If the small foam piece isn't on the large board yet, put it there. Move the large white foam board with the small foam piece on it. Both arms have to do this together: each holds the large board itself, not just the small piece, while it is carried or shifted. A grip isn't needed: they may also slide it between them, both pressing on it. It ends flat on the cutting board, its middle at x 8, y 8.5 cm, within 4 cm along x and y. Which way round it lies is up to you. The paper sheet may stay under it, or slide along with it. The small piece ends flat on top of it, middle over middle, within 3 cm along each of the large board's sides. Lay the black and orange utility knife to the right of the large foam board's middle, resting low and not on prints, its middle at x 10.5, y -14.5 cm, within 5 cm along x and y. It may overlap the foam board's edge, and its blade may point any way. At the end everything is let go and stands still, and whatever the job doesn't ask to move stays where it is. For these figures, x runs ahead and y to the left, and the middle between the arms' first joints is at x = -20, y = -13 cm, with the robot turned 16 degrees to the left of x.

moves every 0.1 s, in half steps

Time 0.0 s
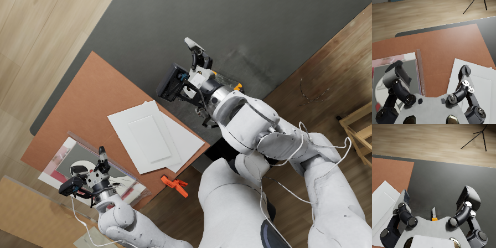C616 R490635231431558544555501584121e592629164 L410661144451555567581500559120e493624045

Re518492522
Re536484546
Re543476556
Re540472556
Re537470559
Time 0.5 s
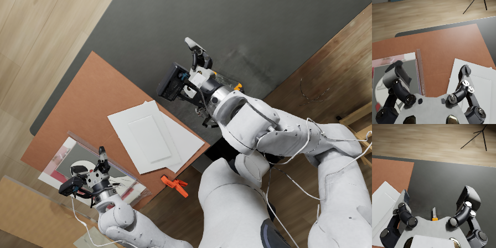C616 R490635231431558544555502583121e600624174 L410661144451555567581500559120e493624045

Re534466559
Re530464557
Re527460557
Re524458557
Re523454556
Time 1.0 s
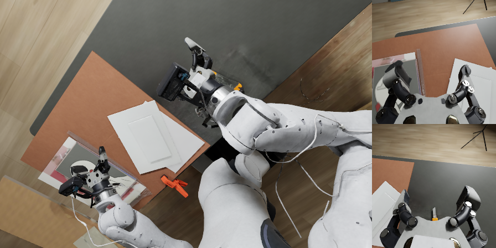C616 R490635231431558544555502583121e607615188 L410661144451555567581500559120e493624045

Re519452554
Re516450554
Re512446553
Re507444551
Re505444548
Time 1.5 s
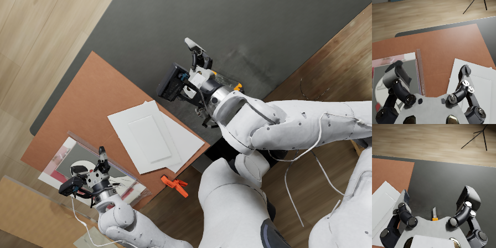C616 R490635231431558544555502584121e610602201 L410661144451555567581500559120e493624045

Re500442547
Re498440547
Re495438544
Re492436541
R500496503e486436538
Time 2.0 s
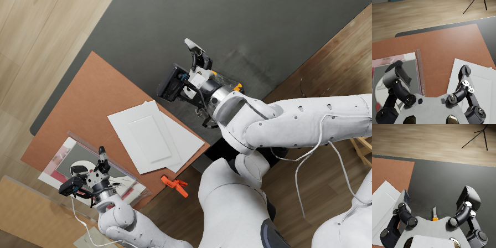C616 R490635230431558544555502584121e610588211 L410661144451555567581500559120e493624045

R501496504e484436535
R500494506e481434532
R500494506e477434531
R498492507e474434528
R498492507e471434525
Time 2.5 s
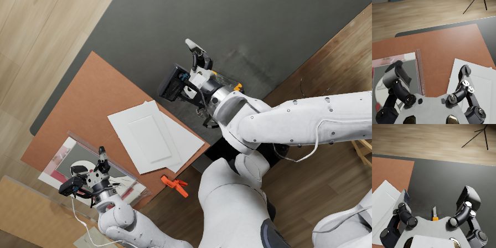C616 R491636230431559543555502584121e604571219 L410661144451555567581500559120e493624045

R496490507e468432522
R497492506e470442518
R497492506
R498494504
hold
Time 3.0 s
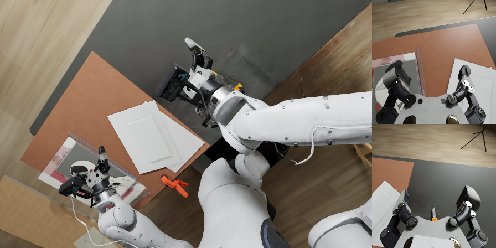C616 R490635231431558544555501584121e600562222 L410661144451555567581500559120e493624045

hold
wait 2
R516514490497498494500
R532528481493498487500
R559554460486496477488
R579570449484494471488
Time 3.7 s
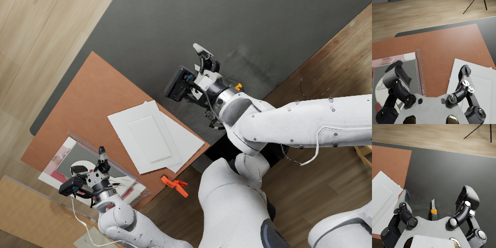C616 R499643226438569538553500585114e603562221 L410661144451555567581500559120e493624045

R592582442481494466484
R593582441480494464490
R593582438480494464485
R595582440481494466490
R593582441481494466486
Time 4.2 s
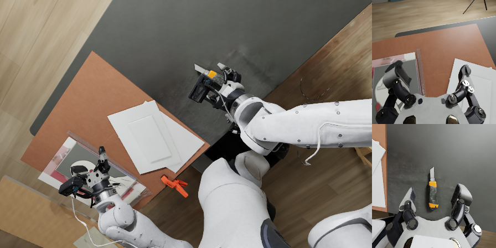C616 R522663211462590522548499588092e606563219 L410661144451555567581500559120e493624045

R593582441481494466490
R570562458485496473490
R550544469489498480495
R523522486495498491500
R510510493
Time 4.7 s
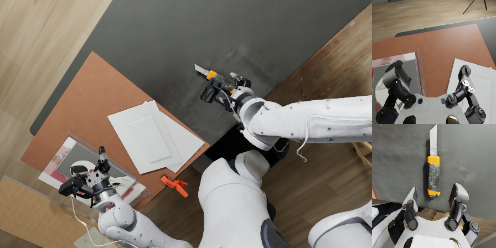C616 R535674203477597511545500589082e603564220 L410661144451555567581500559120e493624045

hold
hold
hold
R499516501501500499493
R494532500501502499493
R494550497500502500494
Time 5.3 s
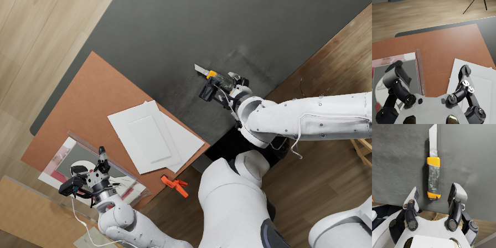C616 R534679203477597512546500589075e600565222 L410661144451555567581500559120e493624045

R499560496
R502550496
R502536496
R500518497
R501506499
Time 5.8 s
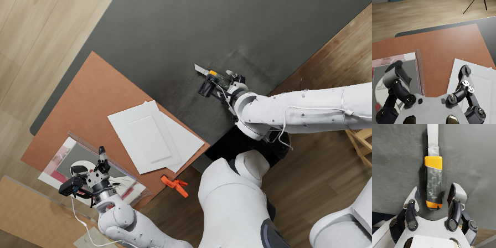C616 R534687203478597512546500589074e594570223 L410661144451555567581500559120e493624045

R499500499500500500460
R497498500500500500460
R497498500500500500461
R497498500500500500480
R497486500500500500481
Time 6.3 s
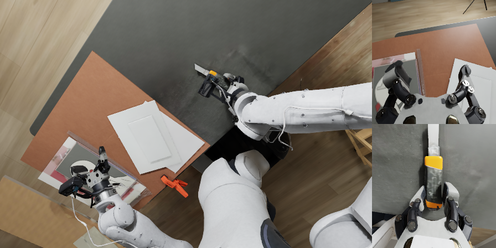C616 R534687203478597512546500589043e594570223 L410661144451555567581500559120e493624045

R497476500500500500481
R497466500501500501481
R499462501
R497476500
R497490500
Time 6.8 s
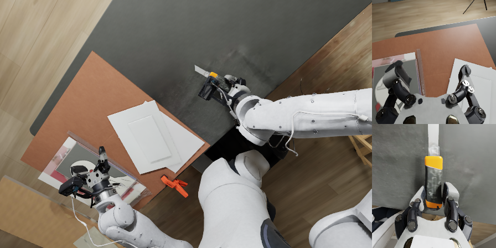C616 R534681203478597512546500589043e597567222 L410661144451555567581500559120e493624045

hold
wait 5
R483498486
R468496470
R436494434
R416494409
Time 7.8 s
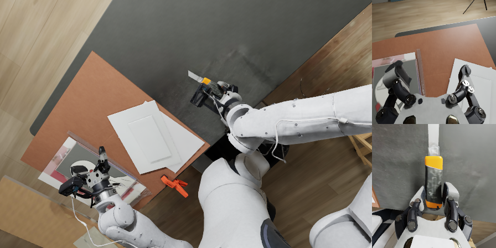C616 R526680195478597514548498588043e587570224 L410661144451555567581500559120e493624045

R400496390
R399504389
R416520412
R429530435e368516466
R461536465
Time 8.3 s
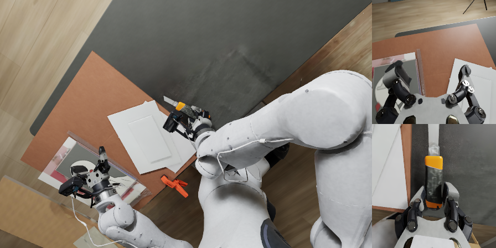C616 R506683174477597512547500589043e554577221 L410661144451555567581500559120e493624045

R489540486
R503526500
R501510499e485494495
Re486490497
hold
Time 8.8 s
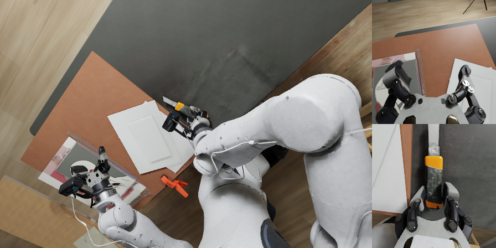C616 R505687173478597512546499589043e550578219 L410661144451555567581500559120e493624045

R497500500500500500517
R497500500500500500517
R499482501500500500514 L508508503493506496490
R500464500e480452502 L517518506486512491490
R483458497499510501496e477456500 L531530518476524484467
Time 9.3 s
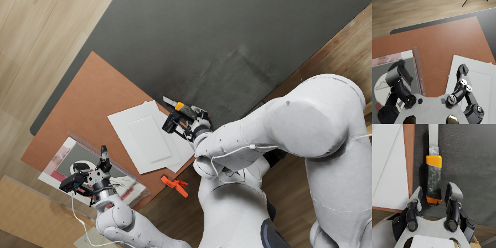C616 R505683173478597512548500588058e548575219 L414664144458563566584500554108e490624046

R465460498500516506500 L543542522468534478472
R432478490500536511483 L543544525464538477460
R408496483497552514485e477562473 L543546525462538478469
R397508477494558514477e458566460 L545546526462538478460
R394506479495558515484 L545546526464538477467
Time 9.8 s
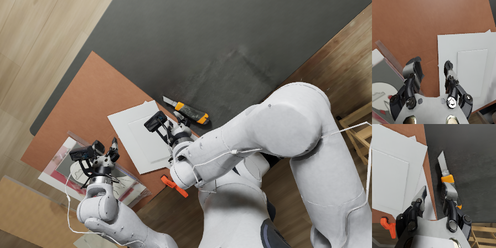C616 R486679171475594521577506563033e542581214 L426677148495588548597492524046e475624056

R421506481497544511485 L531532520473528484468
R448506483497530508492e454506467 L518520516482518490482
R475504491497514503495e466488482 L511510509492508494492e471490516
R489498503 L504502507e480492500
hold
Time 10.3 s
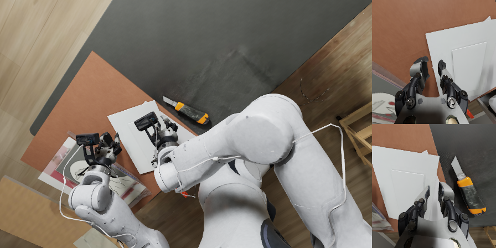C616 R476680168474594524587511549021e536585208 L430680151506592538598488514022e467622064

hold
hold
hold
R503516503 L500516500
R506532506500498500500 L501534501
R507536504e480488491 L504538499
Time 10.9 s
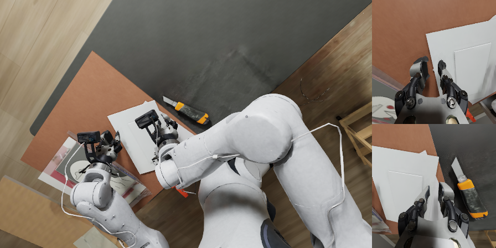C616 R477683169474594524586512549021e535586207 L430684151506592538598488514022e467622064

R503530500e471480487 L506532500
R493516501 L507522502e490496496
R490512501 L513516502e489496494
R486506494 L514508503
R485504493e472482482 L520506503
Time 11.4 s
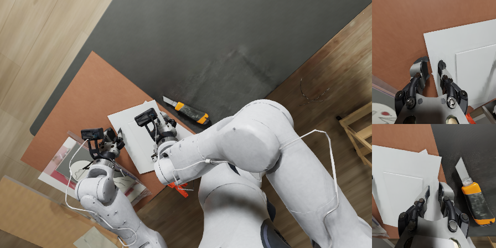C616 R475687169474593524586511549021e531584205 L431688152506592538598488514021e466621063

R490502493e475480485 L520506503
L516506499
L511506497
L511506497
L509506497
L509506497
L509506497
L509506497
L509506497
L509506497
L509506497
L507504499
L507504499
L507504499
L507504499
L507504499
L507504499
L507504499
L507504499
L507504499
R497502500 L510504499
R496502498 L514504500
R496502498 L514504500
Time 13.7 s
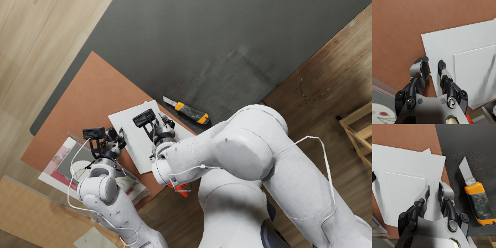C616 R474687168475594524586511549021e528581203 L432688152505592538598489515021e467621063

R496502498e492492494 L513504499
R496500498e492492494 L511504500
R496500498 L511506500
R496502498 L511506500
R496502498 L511504500
R496500498 L513504502
R496500498 L511504500
R496502498 L511504500
R496502498 L511504500
R496500498 L511504500
R496500498 L513504502
R496502498 L513504502
R484504501500496503500 L504504499499498499500
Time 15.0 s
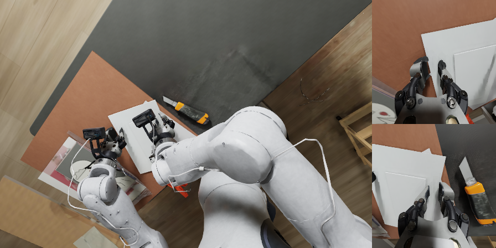C616 R474687168475594524586510550022e526580202 L432688152505592538598489515022e467621063

R476506504500494503500 L497502497499496499500
R453506509500488503500 L479502492500488497500
R439506514500484503500e468474475 L468502492500484497500
R432506521500482503500e464470468 L463502491500482497500
R429506524501480504500 L462502492500480497500
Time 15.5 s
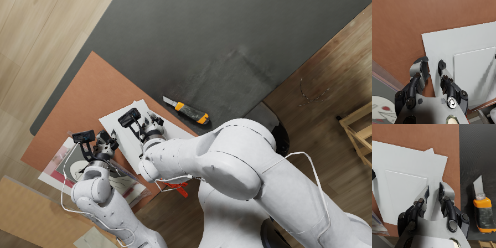C616 R462687169473594519578510561024e521575198 L423688150499593538595489528023e466621064

R500500500500500500507 L500500500500500500500
R500500500500500500500 L500500500500500500500
R497502491497494497500
R499500493 L492500497
R507500493
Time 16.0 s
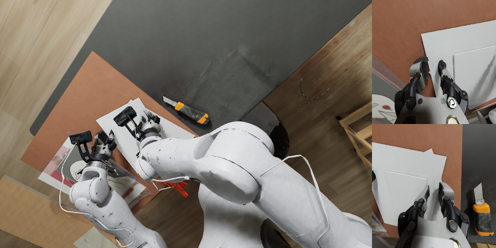C616 R461687171472594519577510562022e520574197 L422688149499593538595489530023e465621064

R506502492
R504502493
R503502494
R499502493 L500500500
R495502491 L501502501
R490502493499496499500 L497500500500498500500
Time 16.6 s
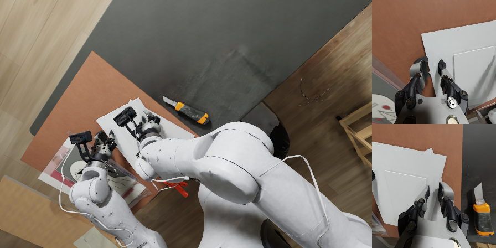C616 R461687170473594519577510563022e520574197 L422688149498593537595489530023e465621064

R486502494 L493500498500496500500
R482502495499494501500e483486483 L490500498500496500500
R480502497500494503500e482484481 L489502500500496500500
R479502498500494503500 L489502500500496500500
R482502498 L490500498500496500500e489494494
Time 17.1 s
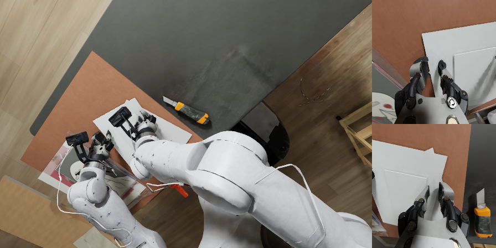C616 R457687171473595518575509566022e517571194 L419688149497593537593489534023e465620064

R487502495 L496500498e490496493
R493502496
R501498499 L499498499
R506496500 L494496497
R511486503 L490486493
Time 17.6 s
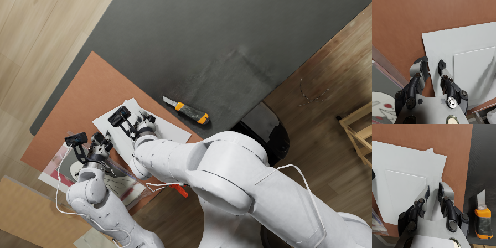C616 R457687171472594517575510566022e517571194 L419687148497593537593489535023e463620063

R514478506 L483476491
R507482504500498500514e500476506 L483478497
R501492501e496484498 L487486501
R500498500500498500495 L491492503
R501500499500500500488 L491492503
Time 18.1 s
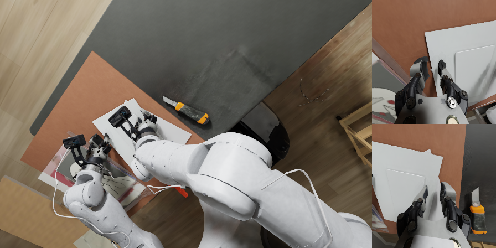C616 R458684172472594517574510566027e518568195 L418686147498593537593489535022e463619063

R501498499500500500491 L491492503
L491492503
L491492503
L493494501
L496496501
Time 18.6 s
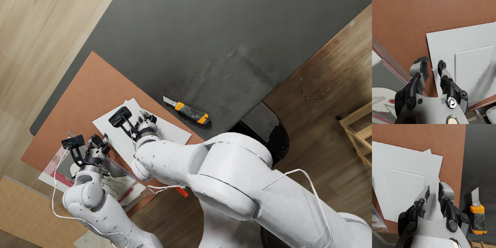C616 R458684172472594517574510566021e518567196 L417685147497593537593489535022e462619063

hold
R500484500 L499482501
R500468500 L499468499
R501452510501500501513 L490452496501498499512
R507444519501500501513 L482446490500498500512
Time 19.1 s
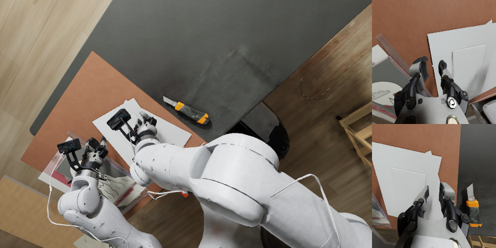C616 R459677173472594517574510566029e519562198 L416678146497593537593489535028e461619062

R512448530500500500532 L471448484501500501532e465480478
R515454536499500501526 L466454482501500501526e460474472
R516460537500500500536e518448516 L464462477499500501536
R516464534501498501523e515448510 L471464481499500501524
R512472527501498501522 L476474484500500500522
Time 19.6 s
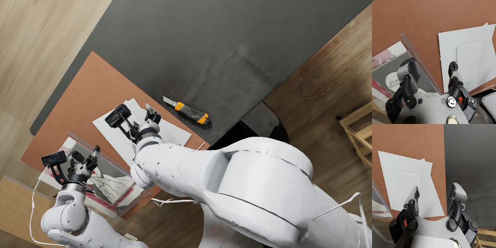C616 R463667180471594517574511566077e523551202 L408668142497593537593489535077e454614057

R510482519500500500511 L483482491500500500511e471476481
R503492509500500500506 L492492494500500500506e475480483
R500498503 L494498494
hold
L503502500
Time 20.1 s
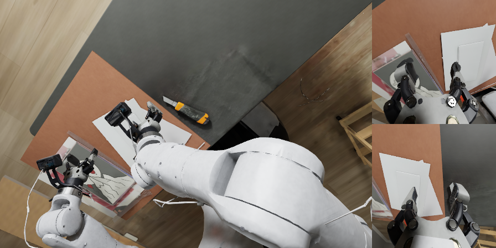C616 R464665182471594517574511566085e525549204 L406666141497593537593489535085e451612055

hold
hold
hold
hold
hold
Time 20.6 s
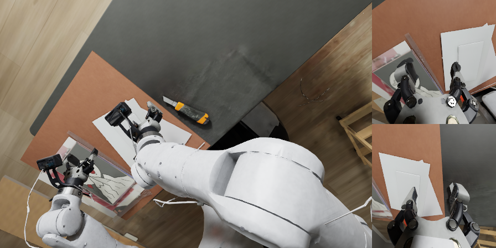C616 R464665182471594517574511566085e525549204 L407666141497593537593489535085e451612055

hold
hold
hold
hold
hold
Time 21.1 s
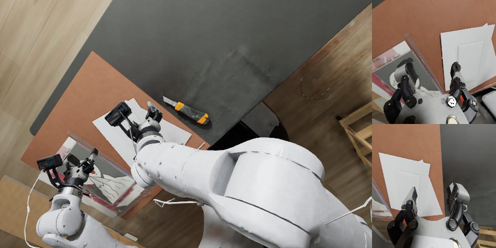C616 R464665182471594517574511567085e525549204 L407666141497593537593489535085e451612055

done
